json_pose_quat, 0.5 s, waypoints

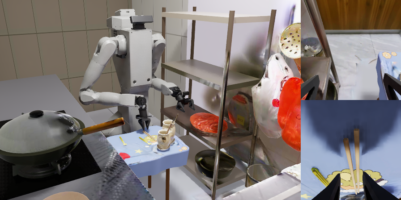R 308 -52 45, 32 1 -95, -2 100 0, 30. L 435 245 187, 92 -1 -40, -1 -100 -1, 89. Camera 1936 -859 938, -83 43 -34, 46 89 0
{"right": {"position": [0.308, -0.052, 0.045], "rotation": [0.161, -0.008, 0.987, 0.002], "gripper": 0.030}, "left": {"position": [0.435, 0.245, 0.187], "rotation": [0.000, -0.836, 0.007, -0.549], "gripper": 0.089}}

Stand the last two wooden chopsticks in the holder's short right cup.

{"right": {"position": [0.303, -0.048, 0.011], "rotation": [0.158, -0.011, 0.987, 0.001], "gripper": 0.032}, "left": {"position": [0.434, 0.245, 0.185]}}
